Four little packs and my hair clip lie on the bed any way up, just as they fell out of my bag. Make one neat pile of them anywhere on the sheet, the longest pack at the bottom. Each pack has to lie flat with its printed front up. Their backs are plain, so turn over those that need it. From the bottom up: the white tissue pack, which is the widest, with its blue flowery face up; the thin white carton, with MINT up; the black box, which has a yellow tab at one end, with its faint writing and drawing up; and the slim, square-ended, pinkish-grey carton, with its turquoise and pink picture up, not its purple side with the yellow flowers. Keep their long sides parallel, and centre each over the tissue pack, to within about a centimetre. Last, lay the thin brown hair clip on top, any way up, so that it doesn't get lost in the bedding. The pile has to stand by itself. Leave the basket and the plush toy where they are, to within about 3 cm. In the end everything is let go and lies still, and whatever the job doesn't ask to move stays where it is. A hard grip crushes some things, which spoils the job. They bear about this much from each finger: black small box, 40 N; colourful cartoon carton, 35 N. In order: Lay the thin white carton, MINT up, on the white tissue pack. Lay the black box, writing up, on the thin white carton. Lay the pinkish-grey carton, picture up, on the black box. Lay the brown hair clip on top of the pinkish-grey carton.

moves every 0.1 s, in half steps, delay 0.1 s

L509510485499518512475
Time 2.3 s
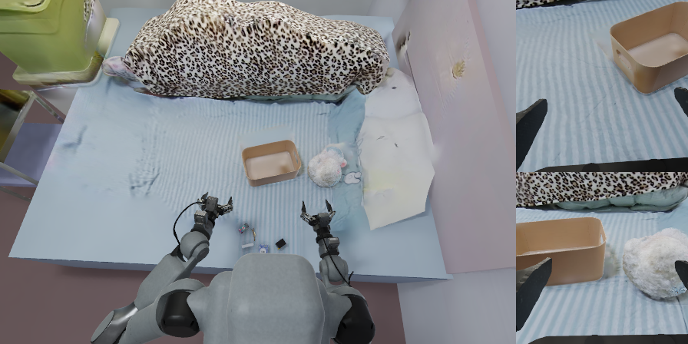C566 R561781344491524597600497510101e575761181 L459780350515554583598500482100e387745218

L520522470500538526475
L521532460501550536481e403368562
L524540454497556540493e410358582
L526542450498560544500
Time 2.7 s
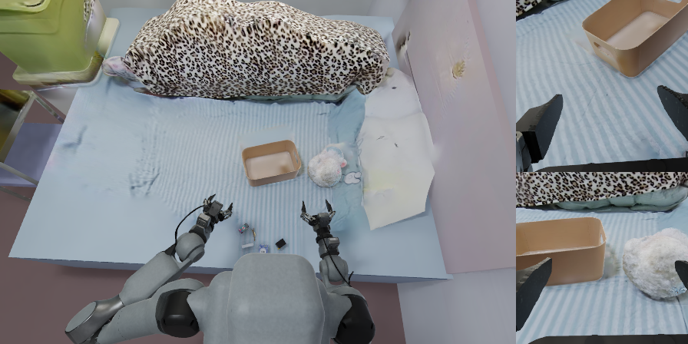C566 R561781344491524597600497510101e575761181 L464784344528557577587518455078e376732224

L526538454499558542500
L524540452497558540500
L524536456499558540500e490472547
L523534458501556540500
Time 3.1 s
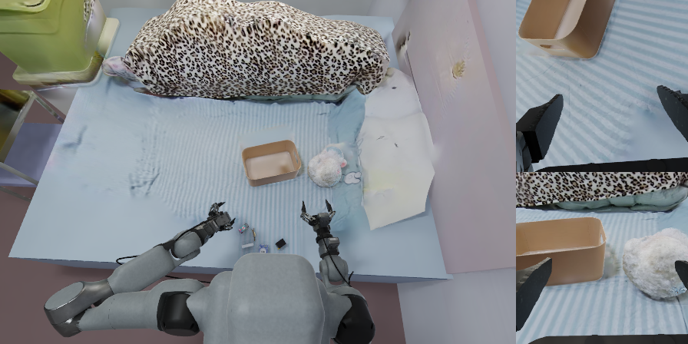C566 R561781344491524597600497510101e575761181 L471792333540569561550540423078e369717237

L527534458499556540500
L529534457499556540500
L531530459501556538500
L533530457499558538500
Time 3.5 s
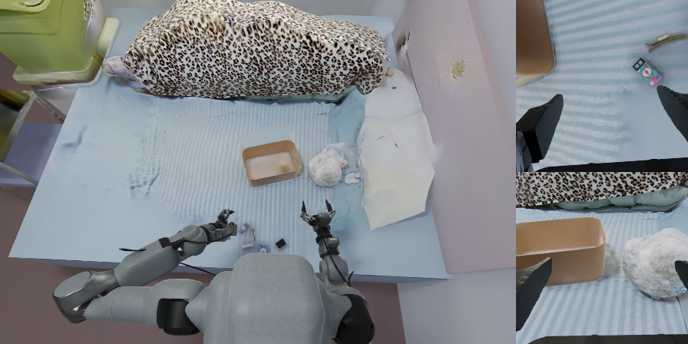C566 R561781344491524597600497510101e575761181 L477801322538583542493547412078e371723247

L535530457499558536500
L535530459499558536500
L533532457499558538500
L535530457501560538500
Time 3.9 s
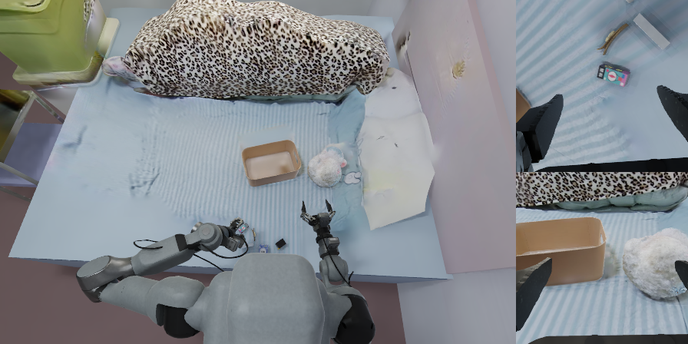C566 R561781344491524597600497510101e575761181 L482807313528592528450539423078e377732259

L534532455499560538500e568558589
L534534455499558538500e578550596
L534534455499558540500
L529532457499554536500
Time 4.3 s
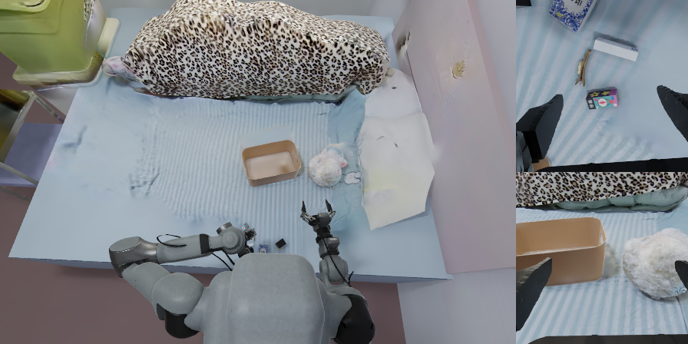C566 R561781344491524597600497510101e575761181 L490815301509598518411516457078e393740282

L516528473503550534500
L501516490502528522500e569440601
L494506504503508508500e523472536
L495502506
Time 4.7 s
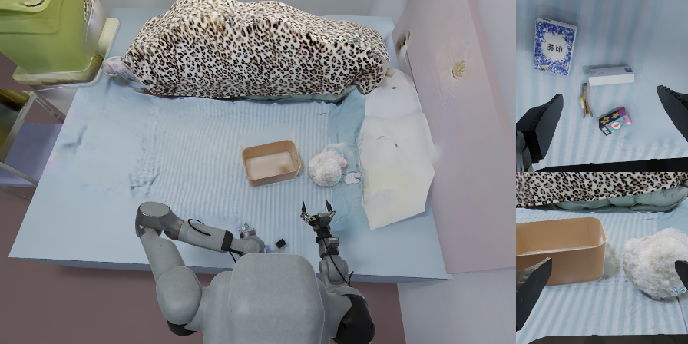C566 R561781344491524597600497510101e575761181 L492819297498598518403502478078e407732305

hold
hold
hold
L497522506506500501500
L495544510512500503500
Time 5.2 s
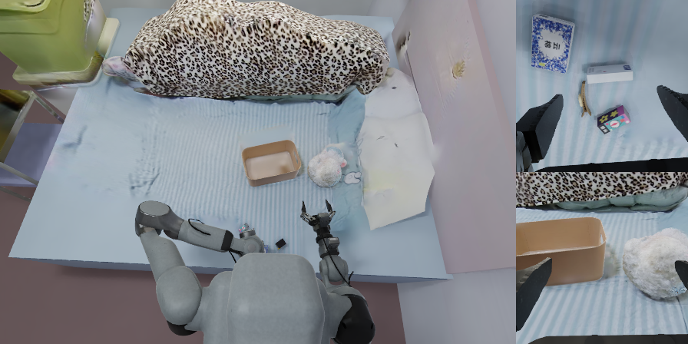C566 R561781344491524597600497510101e575761181 L492820299498598521403503477078e408732305

L490560503510498505500
L490564503510498505500e525518506
L492552503506500503500e516512505
L494538500
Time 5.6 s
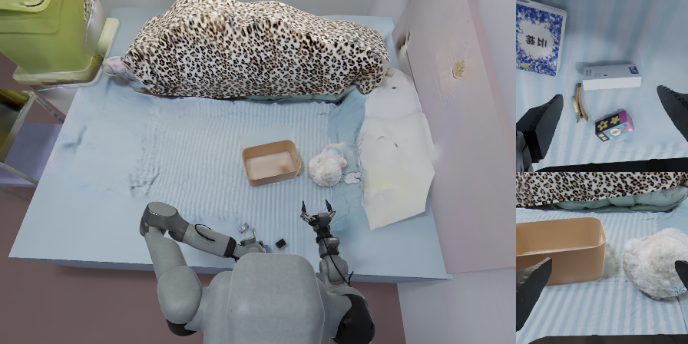C566 R561781344491524597600497510101e575761181 L490831300496596528403502477078e411735305

L498532502
L498532502
L498522500498500500466
L498510498498500500466
